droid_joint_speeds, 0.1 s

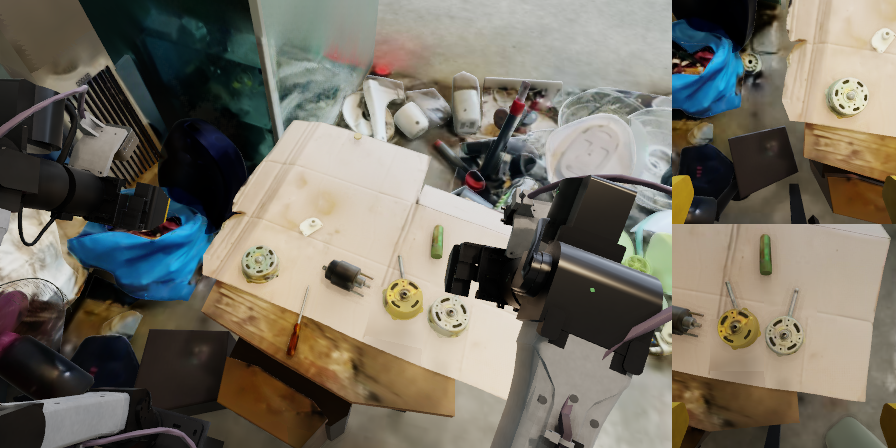R joints -12 77 98 -84 -5 -11, 275 -274 321, 48 0 -88, 0 -100 0, 94. L joints 12 77 98 -84 7 11, 275 268 322, 48 -1 -88, -1 -100 1, 94. Camera 10 -113 811, 52 12 -85, 23 -97 0

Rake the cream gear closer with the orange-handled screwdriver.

[0.00, 0.00, 0.00, 0.00, 0.00, 0.00, 0.00, -0.14, -0.24, -0.33, 0.21, -0.06, -0.13, 0.08]
